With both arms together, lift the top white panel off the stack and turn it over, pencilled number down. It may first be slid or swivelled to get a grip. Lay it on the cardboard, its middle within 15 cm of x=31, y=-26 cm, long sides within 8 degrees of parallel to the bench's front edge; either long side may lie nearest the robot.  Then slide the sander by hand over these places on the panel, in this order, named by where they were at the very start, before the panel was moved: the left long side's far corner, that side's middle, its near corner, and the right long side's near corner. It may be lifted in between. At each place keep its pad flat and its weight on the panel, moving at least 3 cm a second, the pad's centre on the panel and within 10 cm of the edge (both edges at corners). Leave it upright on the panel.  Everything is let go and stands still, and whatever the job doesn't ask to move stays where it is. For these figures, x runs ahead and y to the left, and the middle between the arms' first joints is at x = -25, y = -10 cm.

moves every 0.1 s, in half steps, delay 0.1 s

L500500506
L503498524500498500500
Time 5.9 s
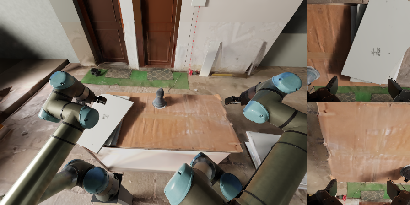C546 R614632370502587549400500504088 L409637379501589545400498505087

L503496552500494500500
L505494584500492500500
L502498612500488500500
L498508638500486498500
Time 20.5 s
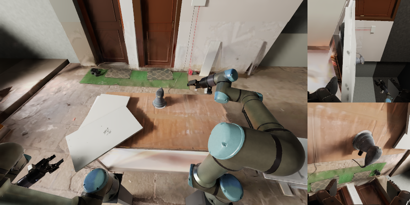C546 R564653438448567553415453477088 L331717325568497573497400498087

R281604546490476534500
R300600537490478530500
R301600507486478529500
R281616478484476531500
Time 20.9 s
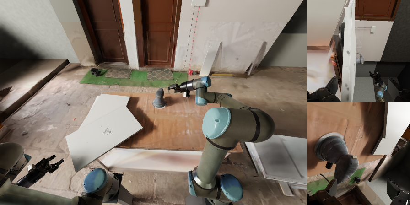C546 R529670446429558541430436469088 L331717325568497573497400498087

R305606475484478527500
R320600452485478523500
R318606428483476521500
R335598433483478519500
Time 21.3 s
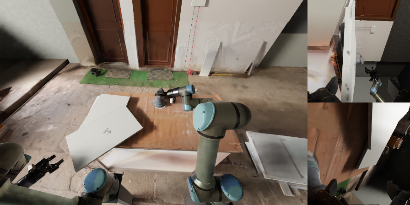C546 R496688440417549526445423468088 L331717325568497573497400498087

R362588424483480515500
R372584415483482515500
R346606387479476517500
R393578408485482513500
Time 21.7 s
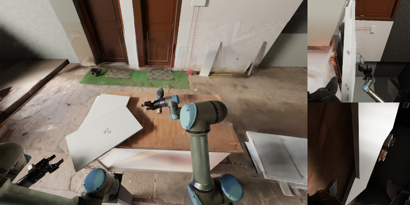C546 R464709422409540506460413471088 L331717325568497573497400498087

R437548442490488507500
R473522475496496504500
R492506494
hold
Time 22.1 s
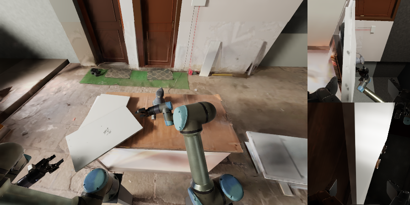C546 R456715415407537500464411473088 L331717325568497573497400498087

hold
hold
R494510502500500498474 L502508508500500500474
R490516505500500498474 L505518514498500500474
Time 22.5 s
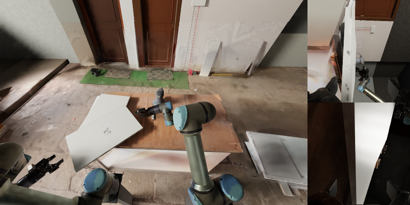C546 R456715414407537500464411473087 L331717325568497573497400498087

R486520507500500500476 L509524521498500500475
R484518507500500500493 L511522521500500500490
R480518505 L513520521
R480516505 L515518521
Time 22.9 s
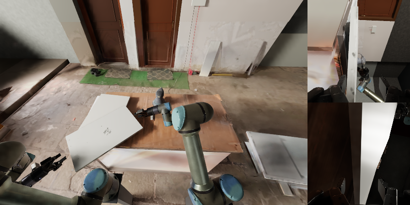C546 R453719416407538500464411473062 L333721329568497573497400498061

R480514503 L515514519
R482510501 L515512519
R482508501 L515510517
R484508501 L515508517
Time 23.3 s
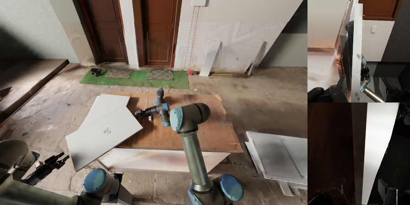C546 R450721416407538500464411473062 L336724332568497573497400498061

R484506501 L513506515
R486504499 L511504513
R486502499 L509502513
R488502499 L509500511
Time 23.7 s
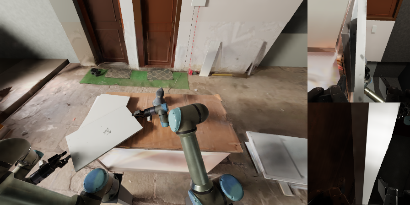C546 R447722416407538500464411473062 L339725335568496573497400498061

R488502499 L507500510
R490502499 L508500508
R492502500 L506500508
R494502500 L506498506
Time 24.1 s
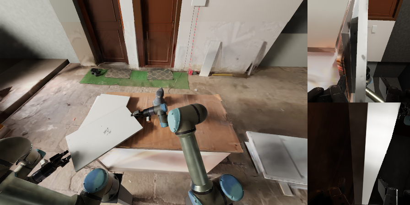C546 R445722415407538500464411473062 L341725336568496573497400498061

R494500500 L506498506
R492500500 L506498506
R492500500 L504498506
R494500500 L502498504
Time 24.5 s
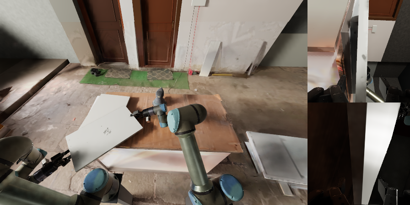C546 R444722415407538500464411473062 L342725337568496573497400498061

R496500500 L502498504
R496500500 L504500504
R494500500 L504498504
R494500500 L504498504
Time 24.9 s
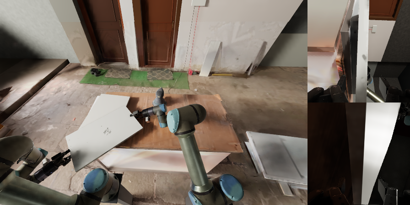C546 R444722415407538500464411473062 L343725338568496573497400498061

R494500500 L502498504
R496500500 L502500506
R496500500 L502498504
R496500500 L504498504
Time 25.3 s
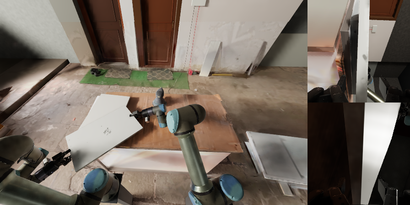C546 R443723415407538500464411473062 L343725338568496573497400498061

R494500500 L504498504
R494498500 L502498504
hold
hold
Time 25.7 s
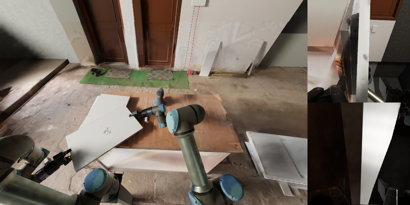C546 R442723414407538500464411473062 L344725339568496573497400498061

hold
hold
R500500500500500500460 L500500502498500502460
R500500500500500500460 L500500502498500500460
R500500500498500500460 L500500500498500500460
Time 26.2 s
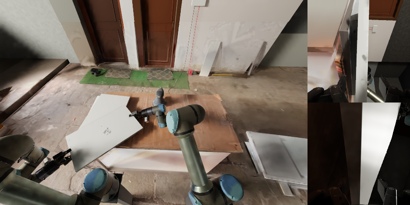C546 R442722415407538500464411473052 L344725339568497573498400498054

R500500500498500500460 L500498500500500500460
R500498500500500500469 L500500500500500500468
R500496500502500500468 L502498500500500500479
R500496500502500500468 L500498500500500500480
